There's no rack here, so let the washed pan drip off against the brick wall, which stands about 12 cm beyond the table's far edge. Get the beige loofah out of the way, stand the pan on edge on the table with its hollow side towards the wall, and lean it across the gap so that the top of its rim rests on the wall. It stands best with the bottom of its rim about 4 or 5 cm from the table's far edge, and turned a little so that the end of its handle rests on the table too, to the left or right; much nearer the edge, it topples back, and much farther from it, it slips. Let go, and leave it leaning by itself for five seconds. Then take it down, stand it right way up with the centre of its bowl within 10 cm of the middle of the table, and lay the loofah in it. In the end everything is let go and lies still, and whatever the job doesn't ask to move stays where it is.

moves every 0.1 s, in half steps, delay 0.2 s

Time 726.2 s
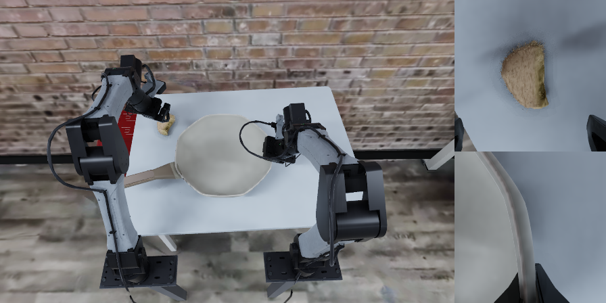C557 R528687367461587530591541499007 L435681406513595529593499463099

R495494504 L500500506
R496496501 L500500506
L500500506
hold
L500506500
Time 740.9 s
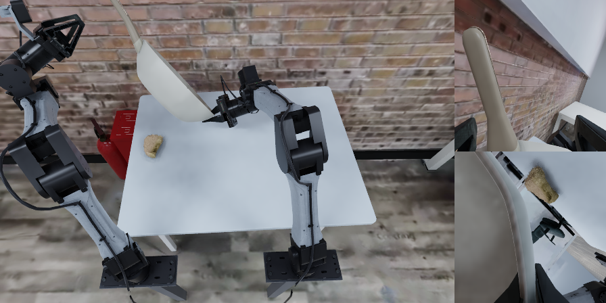C557 R478668391408538491533565432007 L414588402576471559550468420078

R486494499522486510494 L501522526491506492500
R487498498524488509494 L500524527492504494500
R489498499524488509494 L498522525493504495500
R490500498525488507494 L498522525493504495500
R490500498524486506494 L497520521493502495500
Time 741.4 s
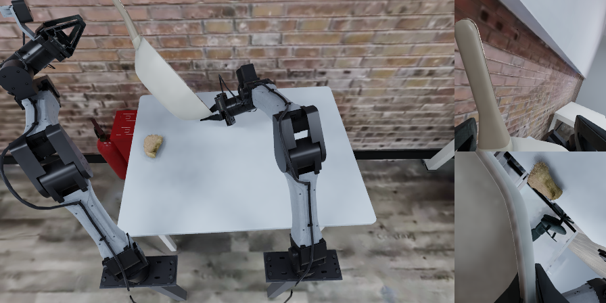C557 R476667391407536491532565431007 L415588402576471558549467419078

R490500498524488506494 L498512513
R493498498522488507494 L500502503
R495496497519490507494
R497494497515492505494
R499494498510494505494
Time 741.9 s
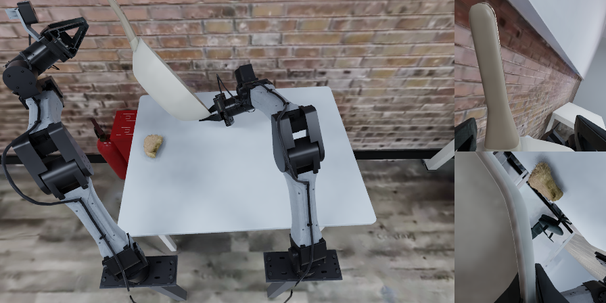C557 R475668391407536490534569437007 L415591404577471558547464420078

R499494498504496505494
R499494498
R499494496
R499494496495500504494
R499494496495500504494
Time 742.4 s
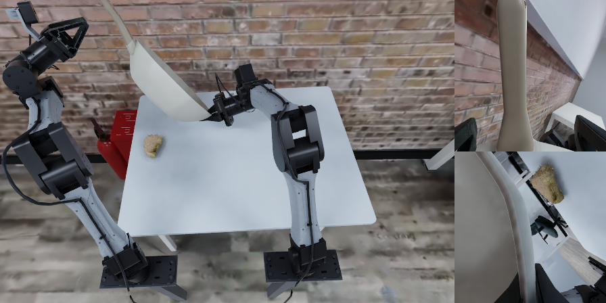C557 R475668392407536490535574442007 L415591404577471558547463420078

R500496494495500504494
R499496493494498502494
R499496493494498502494
R500496494
R499494496
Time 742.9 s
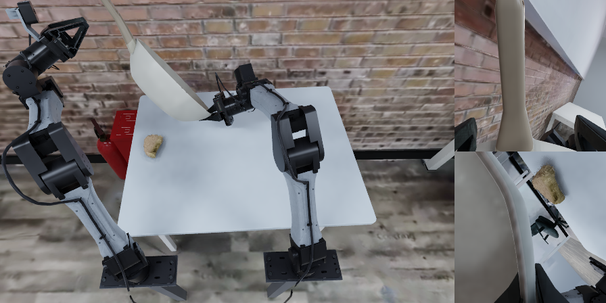C557 R475668392407536490535573441007 L415591404577471558547464420078

R499494496
R499494496 L510506521505504496489
R499494496 L519512540508508493489
R500494497 L529512554508510491494
R499494498 L535510555506510492500
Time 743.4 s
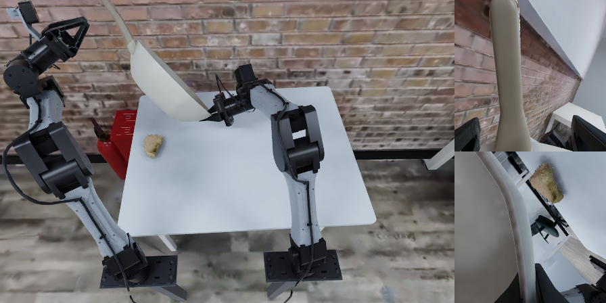C557 R475668391407536489535572440007 L417591407577470556545465418068

R499494498 L523496533506506495500
R499494498 L524480519507502496500
R499494498 L522474516509500498500
R499492498 L523476514510498499500
R499492498 L522480510508498501500
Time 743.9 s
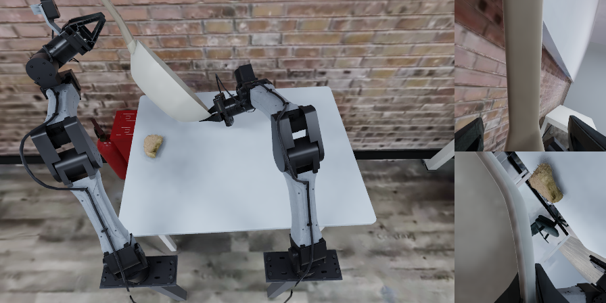C557 R475668391407536489535572440007 L423593415579466552539463416068

R497494497 L516486510508498501500
R499494496 L512482505508498501500
R499494496 L512480505508500501500
R499494496 L512482505507500502500
R499494496 L514486507506500500500
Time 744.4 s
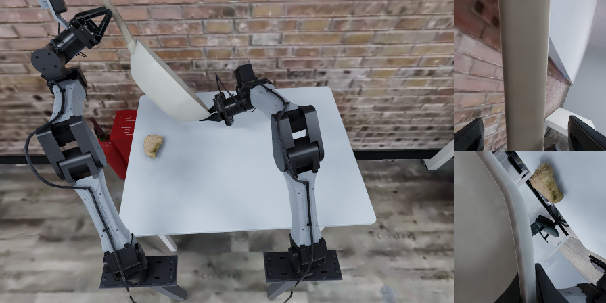C557 R475668391407536489535572440007 L428590417579464550539465415068

R499494496 L511492509
R499496496 L509494508
R499494496 L504494505
R499494496 L500496503
R499494496 L498496501
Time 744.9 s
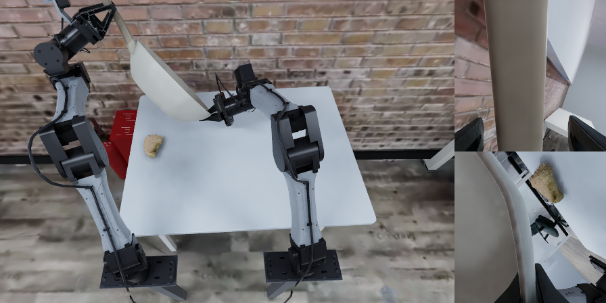C557 R475668391407536489535572441007 L430589418579464550538465414068

R499494496
R499496496
R499494496
R499496496
R499496496
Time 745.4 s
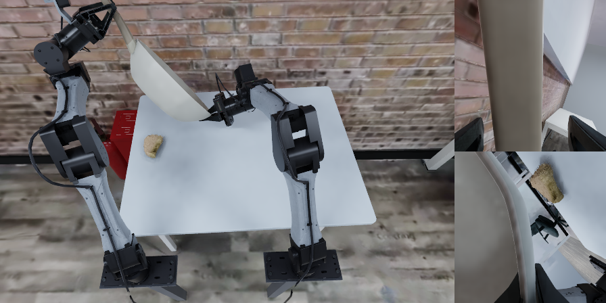C557 R475668391407536489535572441007 L430589418579463550539467414068

R499494496
R499494496
R499496496
R499496496
R499494496
R499496496 L500500500500500500460
R499494496 L500500500500500500460
R499494496 L500500500500500500460
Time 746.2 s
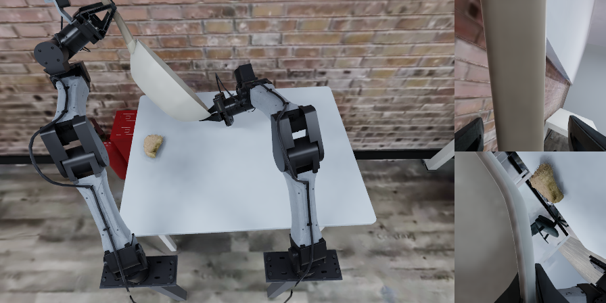C557 R475668391407536489535572441007 L430589419579463550539467414046

R499496496 L500500500501500502470
R499496496 L500500500501500502471
R499496496 L500500500501500502471
R499496496
R499496496
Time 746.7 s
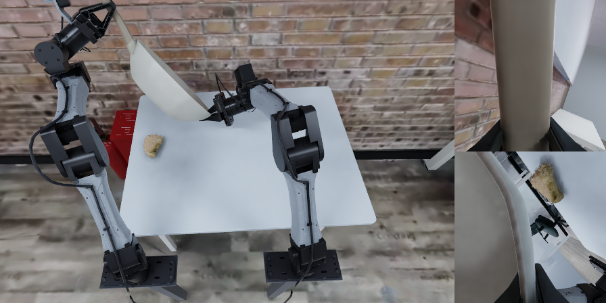C557 R475668391407536489535573441007 L430589419578463550539466414031

R499494496
R499496496
R499496496
R499496496
R499496496
R499496496
R499496496
R499496496
R499496496
R499496496
R499496496
R499494496498498504540
R499496496498498504540
R502508499496502495533 L500496497
R505526509494510484509 L499474490502500493490
R506530513496512483500 L502466485501500492490
R507534515496512480500 L501464486501500489490
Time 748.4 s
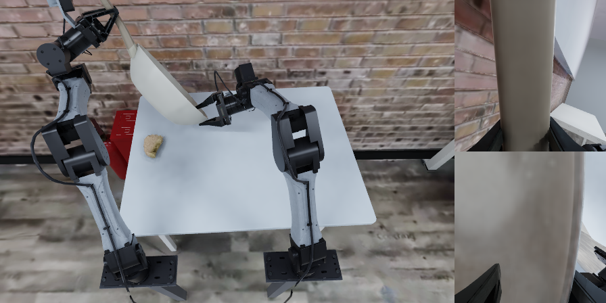C557 R474662389405525484530577444054 L429594421580467550540468414031

R506534513497512481500 L501464486501500489490
R506532513500510482500 L501466489499500490490
R523526514500510482500 L499468490499500490490
R540522516500508484500 L499470490499500490490
R561508518505506488500 L499470490501500492490
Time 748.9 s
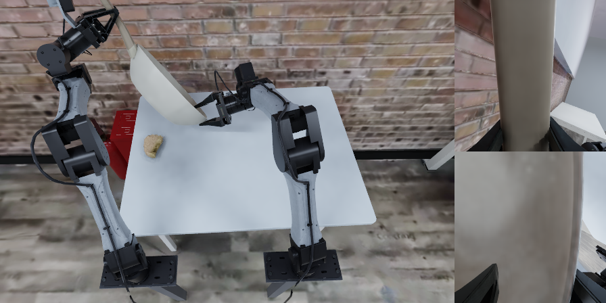C557 R475663389405528485532574440055 L430594420581467549539467414031

R580496528513506491500 L498468491503496492490
R587492533518504493500 L498468491506496495490
R571482526529502496500 L498470491507496496490
R552476521538500498500 L498476494507496496490
R539478511534500497500 L497484497505496496490
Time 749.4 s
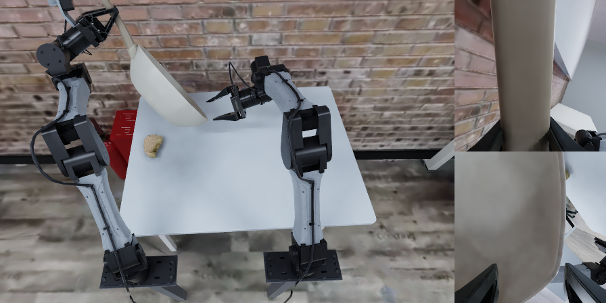C557 R488654391405530489530575441055 L430592420580466549538465414031

R537454503537500497500 L492508509496496495490
R537434500543502497500 L487530522489496496490
R536438498540502497500 L485544529483496496490
R530454498533504495500 L478568538476496494490
R527472500526504493500 L473582542472496492490
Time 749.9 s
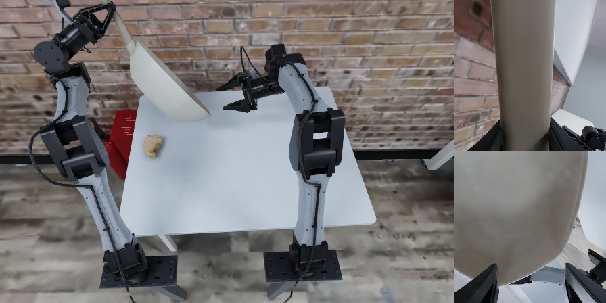C557 R495641391404529497528588461055 L429591421578464552539462416031

R524486503519504494500 L470584542469494492490
R522498504515504493500 L467592542467494489490
R521504506512504492500 L466596540467494489490
R517508507509504492500 L469584532469496492490
R515514508505504493500 L468588530465496488490
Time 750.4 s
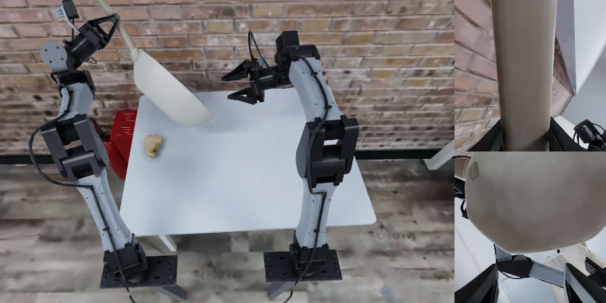C557 R498631389404528502527593475055 L425605429572469562538443427031

R512522511502504493500 L464596529461496486490
R512528514499504493500 L467588520465498488490
R510530515498504491500 L468588518463498485490
R509532513498504491500 L468592518459498483490
R509532513498502491500 L477578510464502486490
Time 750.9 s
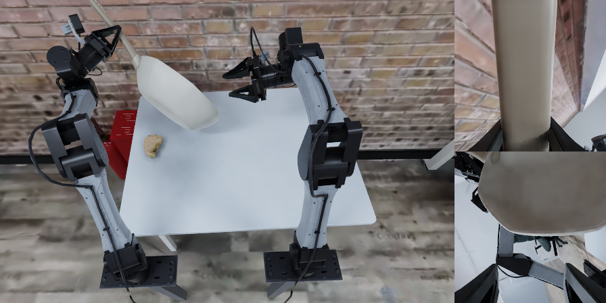C557 R498629388404528503526594478055 L419619436562477575539426445031

R509530513496502493500 L483570504467502484490
R506528513498502494500 L484568503464500481490
R502524514 L488574508456498474490
R499520511 L494566508458496470490
R499516508 L508542506465494469490
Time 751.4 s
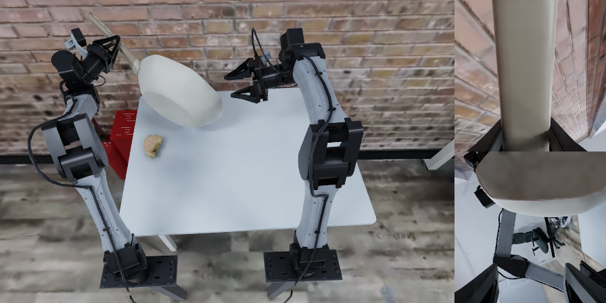C557 R500631389405530504529593478055 L411634443546490588536412471031

R500508506 L518524508468492467490
L543508513473492466490
R500496500 L568498517477494462490
R500496500 L596494519483496459490
L612494522489496457490
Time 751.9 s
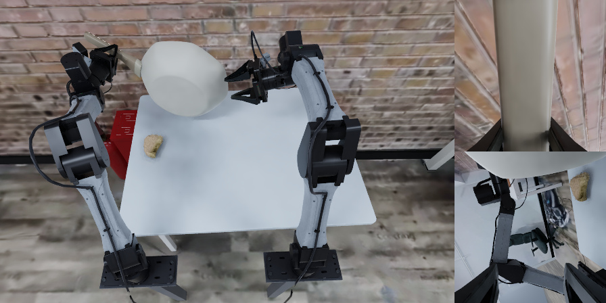C557 R500633390405531504530593477055 L407643448520504598532405498031

L604488516494504460490
L607488510500508460490
L610488508504512462490
L619490508506512461490
L595482505508518464490
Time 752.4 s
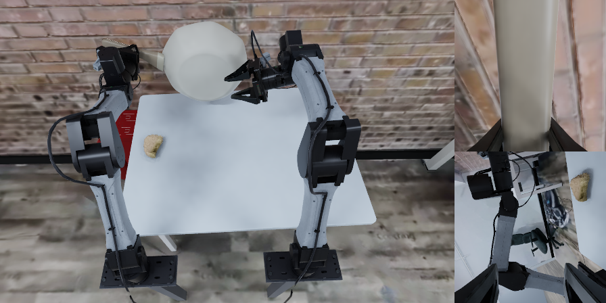C557 R500633390405531504529593477055 L422649453498513599523403513031

L606486506511522464490
L616496505511526464490
L619502505511526464490
L613498508512530465490
L609498509512532465490
